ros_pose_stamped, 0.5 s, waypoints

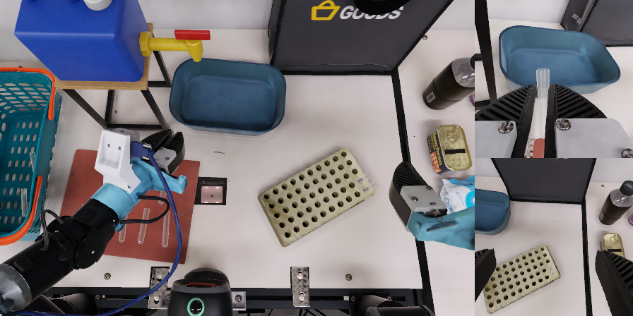R 209 -282 459, 73 3 -68, 5 -100 1, 96. L 316 96 269, 79 -43 -44, -34 -90 27, 9. Camera 112 -23 849, 28 0 -96, 0 -100 0
right_pose: {position: {x: 0.2089, y: -0.2816, z: 0.4586}, orientation: {x: -0.916, y: -0.024, z: -0.401, w: 0.003}}
right_gripper: {position: 0.0959}
left_pose: {position: {x: 0.3164, y: 0.0959, z: 0.2692}, orientation: {x: 0.844, y: -0.083, z: 0.488, w: 0.207}}
left_gripper: {position: 0.0091}

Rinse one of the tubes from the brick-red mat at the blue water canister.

left_pose: {position: {x: 0.4078, y: 0.0544, z: 0.2963}, orientation: {x: 0.730, y: -0.057, z: 0.677, w: 0.071}}
left_gripper: {position: 0.0000}
